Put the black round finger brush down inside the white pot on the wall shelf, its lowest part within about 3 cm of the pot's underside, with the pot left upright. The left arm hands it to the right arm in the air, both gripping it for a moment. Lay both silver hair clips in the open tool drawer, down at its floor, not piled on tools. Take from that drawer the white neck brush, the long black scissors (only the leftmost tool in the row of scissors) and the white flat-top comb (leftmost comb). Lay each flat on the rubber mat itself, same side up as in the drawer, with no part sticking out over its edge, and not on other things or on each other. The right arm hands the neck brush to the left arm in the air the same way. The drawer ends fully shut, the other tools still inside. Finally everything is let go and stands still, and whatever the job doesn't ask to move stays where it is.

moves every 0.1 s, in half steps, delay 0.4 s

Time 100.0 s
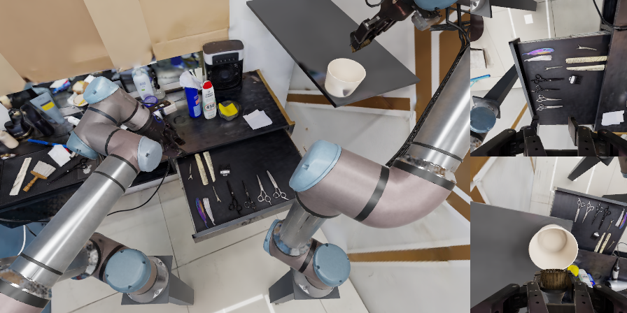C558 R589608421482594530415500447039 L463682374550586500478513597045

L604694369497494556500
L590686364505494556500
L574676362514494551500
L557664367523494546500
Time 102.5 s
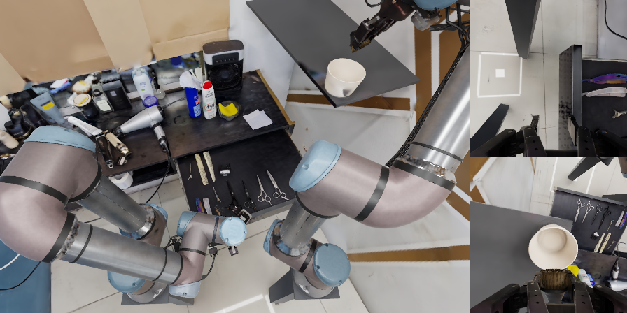C558 R588608421482594529415500447039 L494753324492597521466477591045

R500544498485486490490 L494546515
R500534500489490492490 L494536511
R500538500489488492490 L494528511
R500540500487488492490 L494524511
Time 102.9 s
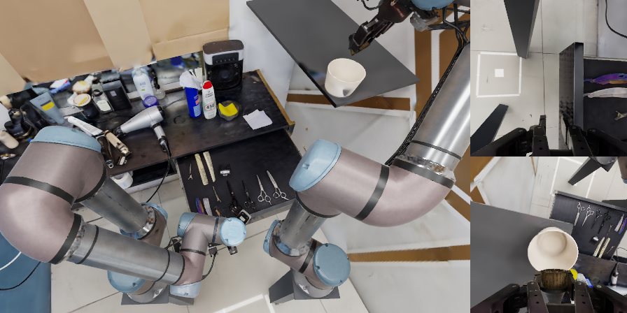C558 R588611420483595526417501444039 L494756325492597522466477591025

R500546498485486490490 L496522512
R502550498485484490490 L496520514
R502550498483484489490 L496520514
R502548498487488492490 L491514521
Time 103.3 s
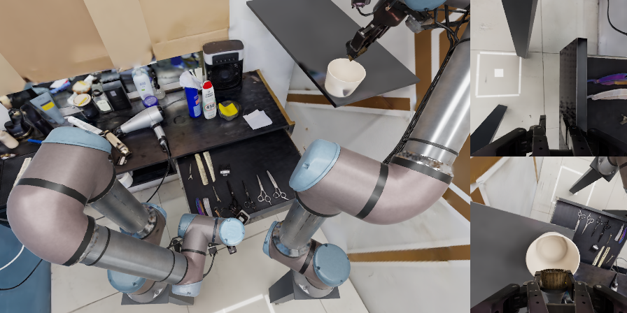C558 R588615420486597520420501440039 L493761326492597522466477591025

R502544500491492494490 L487510528
R500542500494494497490 L484506536
R500540502 L483504542
R498538500 L483502546
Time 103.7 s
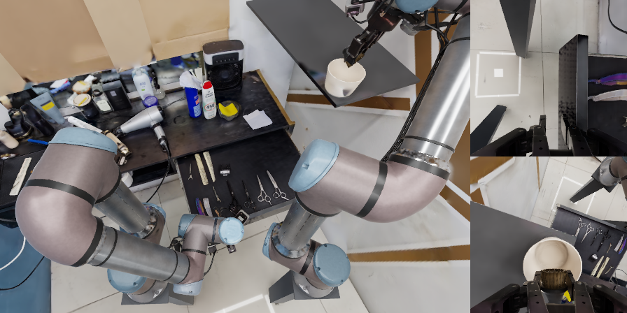C558 R589620419489598514424501435039 L493763328492597522466477591025

R498536500 L480502548
R500538500 L480502548
R500536500 L480502548
R500528500 L486502536
